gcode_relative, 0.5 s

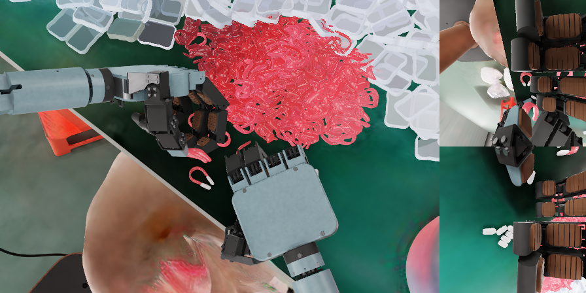R 476 -63 6, 20 2 -98, -80 -57 -17, 21, tips -71 -79 102, -72 -107 109, -51 -120 109, -14 -82 62, 5 -92 53. L 455 28 66, -59 -63 -51, 73 -14 -67, 17, tips -68 82 99, -72 115 108, -44 111 100, -12 82 61, 8 92 52. Camera 287 -141 756, 27 20 -94, 62 -79 1

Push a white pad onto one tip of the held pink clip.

T1 G91 G1 X0.2 Y0.4 Z-1.4 A0.4 B-0.2 C0.0 S14.0
T1 M100 (thumb) 0.6 -2.5 -3.0
T1 M100 (index) 2.5 5.9 -3.7
T1 M100 (middle) 3.0 7.7 -4.1
T2 G91 G1 X0.0 Y0.0 Z0.0 A0.0 B0.0 C0.0 S14.5
